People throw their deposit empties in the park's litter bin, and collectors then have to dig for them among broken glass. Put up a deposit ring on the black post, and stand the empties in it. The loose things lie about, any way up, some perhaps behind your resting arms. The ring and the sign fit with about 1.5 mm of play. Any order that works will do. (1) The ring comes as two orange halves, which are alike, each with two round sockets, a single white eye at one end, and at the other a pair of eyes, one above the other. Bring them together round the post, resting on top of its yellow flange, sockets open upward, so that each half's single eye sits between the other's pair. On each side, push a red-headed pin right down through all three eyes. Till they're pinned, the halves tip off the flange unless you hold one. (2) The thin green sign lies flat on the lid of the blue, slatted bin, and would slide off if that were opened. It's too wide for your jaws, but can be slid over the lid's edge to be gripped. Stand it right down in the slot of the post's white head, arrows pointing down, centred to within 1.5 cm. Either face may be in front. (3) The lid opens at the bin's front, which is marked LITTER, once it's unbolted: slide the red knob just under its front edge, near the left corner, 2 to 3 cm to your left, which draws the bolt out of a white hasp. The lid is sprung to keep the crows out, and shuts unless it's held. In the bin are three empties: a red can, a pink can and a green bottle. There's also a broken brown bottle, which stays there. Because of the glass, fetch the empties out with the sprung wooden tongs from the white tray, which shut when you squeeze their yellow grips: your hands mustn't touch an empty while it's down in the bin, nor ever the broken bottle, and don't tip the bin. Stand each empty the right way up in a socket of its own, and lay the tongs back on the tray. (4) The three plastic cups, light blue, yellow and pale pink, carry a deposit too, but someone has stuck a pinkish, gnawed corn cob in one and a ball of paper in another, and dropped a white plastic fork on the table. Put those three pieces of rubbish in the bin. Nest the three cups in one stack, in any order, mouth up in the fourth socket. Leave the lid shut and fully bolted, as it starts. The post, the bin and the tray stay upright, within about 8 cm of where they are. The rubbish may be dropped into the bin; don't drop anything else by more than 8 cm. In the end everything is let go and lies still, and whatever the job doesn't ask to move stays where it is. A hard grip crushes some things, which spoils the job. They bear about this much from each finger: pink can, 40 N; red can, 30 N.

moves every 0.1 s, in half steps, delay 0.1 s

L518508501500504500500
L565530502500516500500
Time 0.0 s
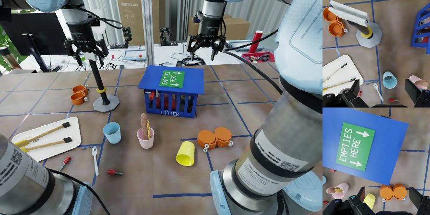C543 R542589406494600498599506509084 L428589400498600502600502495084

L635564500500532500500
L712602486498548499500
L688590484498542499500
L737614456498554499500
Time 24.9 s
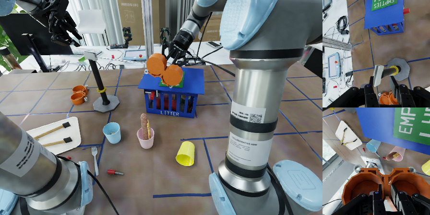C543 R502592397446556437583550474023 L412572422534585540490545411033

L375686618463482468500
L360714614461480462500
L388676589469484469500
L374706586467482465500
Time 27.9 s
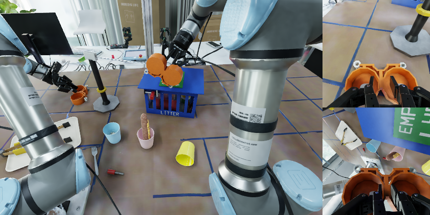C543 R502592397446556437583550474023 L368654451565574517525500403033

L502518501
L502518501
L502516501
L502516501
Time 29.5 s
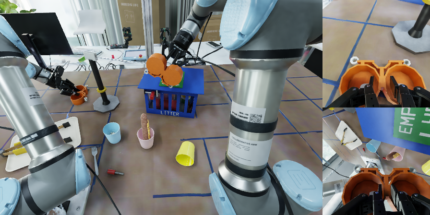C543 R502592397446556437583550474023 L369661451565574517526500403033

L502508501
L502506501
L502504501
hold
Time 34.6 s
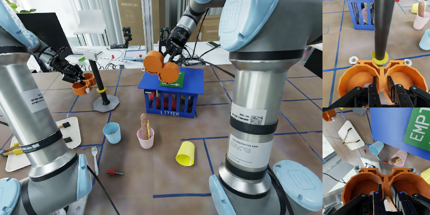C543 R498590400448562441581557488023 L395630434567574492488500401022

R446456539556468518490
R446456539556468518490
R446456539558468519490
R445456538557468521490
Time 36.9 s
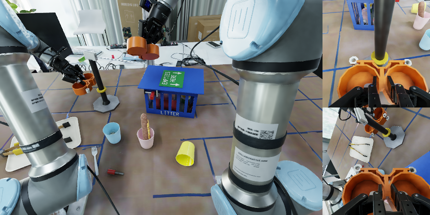C543 R479576414449581472559557557023 L395630434567574492488500401022

R450570548523486508490
R436588558529480509490
R423602564535478511490
R410614567541474514490
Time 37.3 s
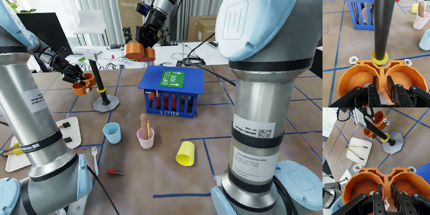C543 R473583419448582476554553565023 L395630434567574492488500401022

R402624564545472514490
R393630560549470516490
R388634552550468517490
R386634544551468515490
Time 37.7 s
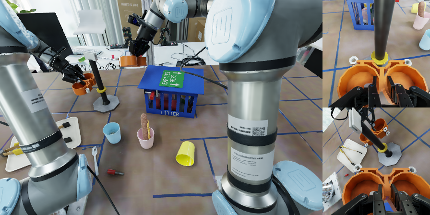C543 R462597427445582486543542580023 L395630434567574492488500401022

R386630532551468515490
R390624521550470517490
R396618510549470516490
R402608500547472515490
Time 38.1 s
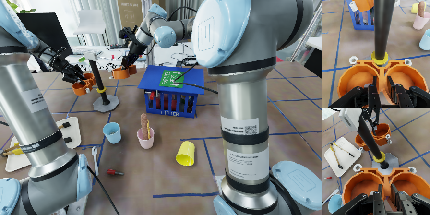C543 R448612432441581496529526592023 L395630434567574492488500401022

R410598493542474514490
R420584487539476513490
R434572486533480511490
R449558485527484508490
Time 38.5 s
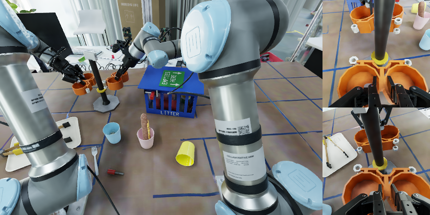C543 R437624431436577504518510598023 L395630434567574492488500401022

R463542488519488506490
R477528492513492505490
R487518495508496502490
R493512496
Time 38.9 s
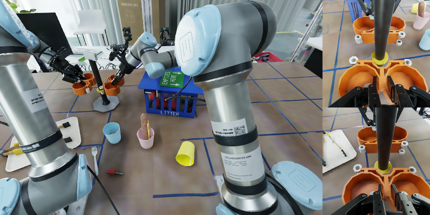C543 R432629430434574507512501599023 L395630434567574492488500401022

R497508498
R498508499
R500506500
R500506500
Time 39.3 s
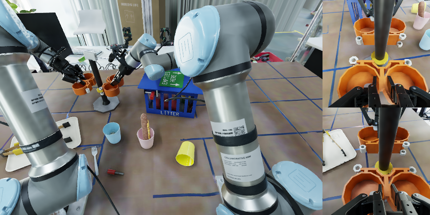C543 R432630430433574508511500599023 L395630434567574492488500401022

hold
hold
hold
hold
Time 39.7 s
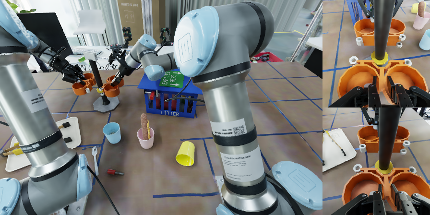C543 R432630430433574508511500599023 L395630434567574492488500401022

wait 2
R493500501 L504502500
R487500502 L507502499
R482500504 L512504500
R484500505 L513504498
R482500504 L514504499
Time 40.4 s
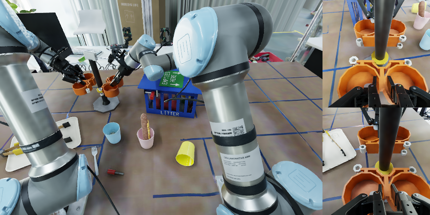C543 R430631430433574508511500599023 L395630434567574492488500401022

R482502504 L513504498
R482502504 L513504498501500503490
R483502502 L513504498
R485500503 L513504498
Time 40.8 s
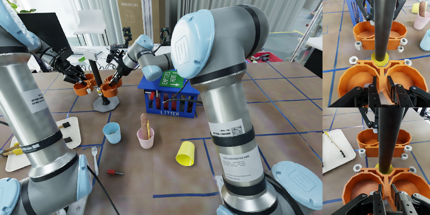C543 R428631430433574508511500599023 L397631434567574492488500401022

R485500503 L513504498
R487500502 L510504499
R487500502 L510504499
R487500502 L510502499
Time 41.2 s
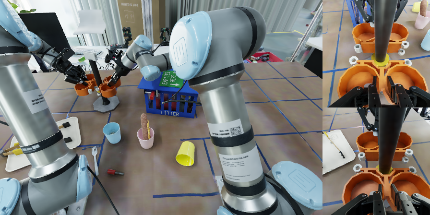C543 R427631430433574508511500599023 L398631434566575492488500401022

R489500503 L510502499
R490500501501500498490 L508502498
R490500501 L508502498
R490502501 L508502498
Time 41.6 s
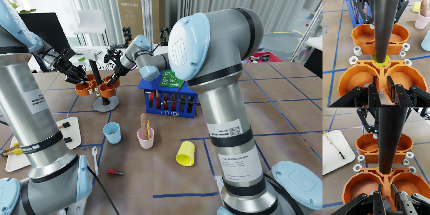C543 R425631430434574508511500599023 L399632434566575492488500401022

R492500502 L507502499
R493502501 L507500499
R495502502 L505500498
R495504502 L504500500
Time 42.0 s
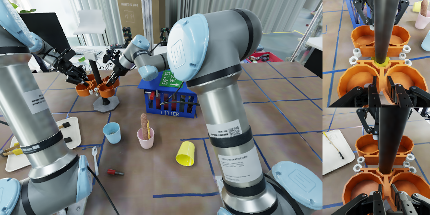C543 R424631431434575508511499599022 L399632434566575492488500401022

R493504501
R492504502
R492504502
R495502502
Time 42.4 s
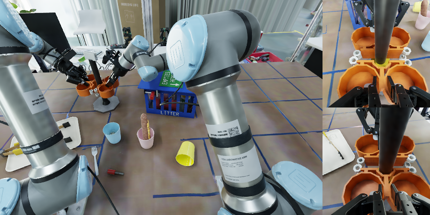C543 R424632431434575508511499599022 L399632434566575492488500401022

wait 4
L504500497
L508500498
L511502497
L513502498
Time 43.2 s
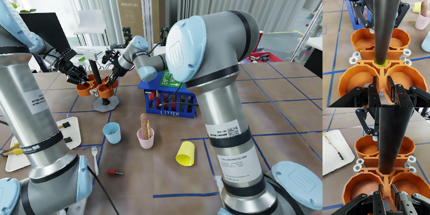C543 R423632431434575508511499599022 L400632434566575492488500401022

L514502499
L514500499
L513500498
L513500498
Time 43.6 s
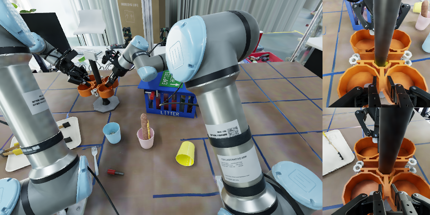C543 R423632431434575508511499599022 L402632434566575492488500401022

L510500499
L510500499
L507500499
L507500499
